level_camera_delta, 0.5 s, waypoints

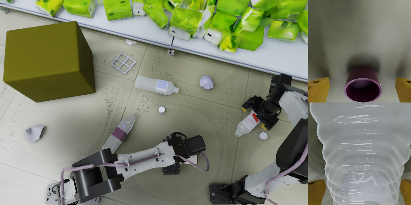R 422 867 245, -1 100 -2, 66 -1 -75, 82. L 61 875 77, -1 100 0, 0 0 -100, 73. Camera 893, 0 94 34, 100 0 0

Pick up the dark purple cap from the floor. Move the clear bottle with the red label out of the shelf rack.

R500500500500500500460 L501498500500500500459
